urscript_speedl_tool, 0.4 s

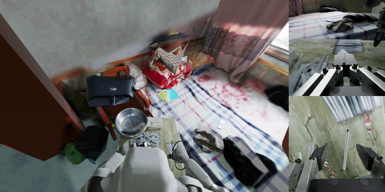R 287 1257 296, 1 100 6, 93 1 -35, 60. L 130 1200 408, 94 26 22, 22 1 -98, 0. Camera 1327, 2 75 66, 100 -2 0

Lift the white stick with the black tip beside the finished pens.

speedl(in_tool([-0.025, 0.003, 0.020, -0.02, -0.08, 0.00]), a=5) # right
rq_move(104) # right
speedl(in_tool([-0.002, 0.002, 0.000, 0.00, 0.00, 0.00]), a=5) # left
rq_move(255) # left
